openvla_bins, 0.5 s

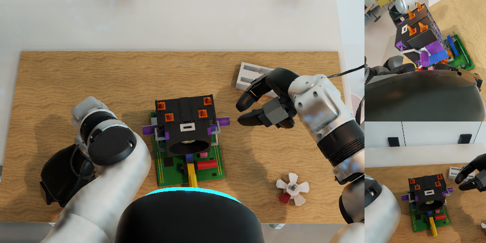R 105 -13 802, -85 41 32, 1 -61 80, 27, tips -30 66 135, -29 100 127, -56 40 57. L -192 131 853, 10 53 84, -87 46 -18, 16, tips 0 71 130, 4 94 133, 43 42 57. Camera 859, -1 -38 -92

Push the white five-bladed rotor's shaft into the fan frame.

128 128 128 128 128 128 90 128 128 128 128 128 128 128 128 128 127 128 128 128 129 127 0 128 128 128 128 128 128 128 128 128
